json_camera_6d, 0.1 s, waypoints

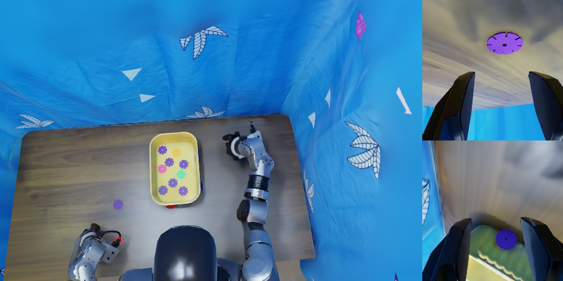R 49 13 1072, -40 -6 91, 24 96 17, 38. L -389 293 1016, -42 -4 91, -59 77 -24, 43. Camera 1091, -1 -32 -95
{"right": {"position": [0.049, 0.013, 1.072], "rotation": [0.883, -0.289, 0.370, 0.241, 0.955, 0.171], "gripper": 0.038}, "left": {"position": [-0.389, 0.293, 1.016], "rotation": [0.687, 0.639, 0.346, -0.592, 0.768, -0.245], "gripper": 0.043}}

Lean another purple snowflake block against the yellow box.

{"right": {"position": [0.050, 0.014, 1.073], "rotation": [0.885, -0.285, 0.369, 0.238, 0.957, 0.168], "gripper": 0.038}, "left": {"position": [-0.390, 0.293, 1.016], "rotation": [0.680, 0.645, 0.348, -0.601, 0.762, -0.240], "gripper": 0.044}}
